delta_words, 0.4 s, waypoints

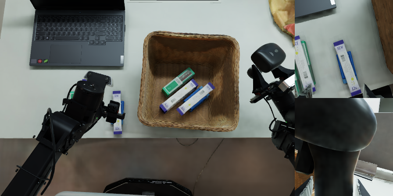R 335 689 263, -52 -17 84, 85 0 53, 46. L -131 727 158, 16 88 45, 96 -3 -28, 57. Camera 914, 0 97 23, 100 0 0

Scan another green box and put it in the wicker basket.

R right 0 tipaway 0 close 45 L left 125 down 102 near 7 tipaway 3 ccw 14 tipleft 1 open 1
